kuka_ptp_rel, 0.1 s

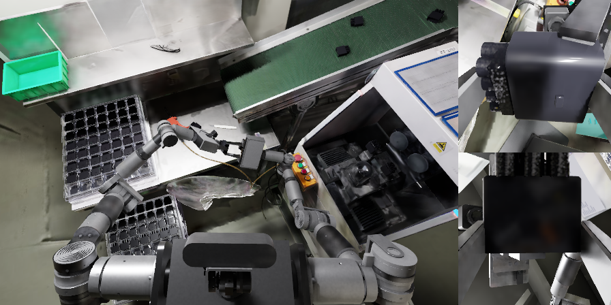R joints 133 -100 -75 -25 85 89 14, 532 24 249, 7 97 21, -61 21 -77, 50. L joints -130 -81 140 -93 -58 69 -9, 547 51 252, 10 -71 -69, -75 -52 42, 53. Camera 10 -6 1275, 44 2 -90, 1 -100 -2

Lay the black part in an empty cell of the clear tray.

R: GRIP(15.4)
L: GRIP(12.1)
